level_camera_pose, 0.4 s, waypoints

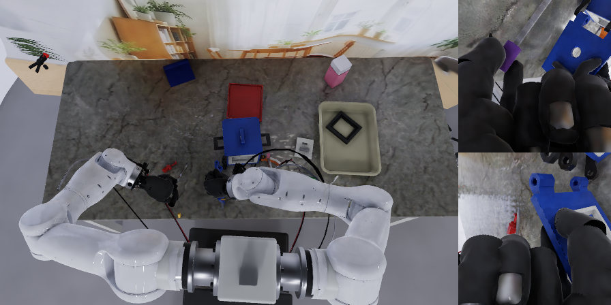R -48 1174 328, 4 86 51, 99 -11 10, 6, tips -1 -137 205, 3 -142 191, -25 -123 111, 3 -113 108, 6 -116 93. L -213 1210 286, 16 99 -1, 91 -15 -38, 12, tips 23 144 193, 30 159 182, -4 137 98, 19 125 96, 23 129 78. Camera 1277, 0 94 34, 100 0 0
R488793332504586551599489510006t500500500i500500500m500500500r500500500l500500500 L447802322516599499591485462012t500500500i500500500m500500500r500500500l500500500

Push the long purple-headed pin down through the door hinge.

R488794332504586551599489510000 L454795320530591472595468497000
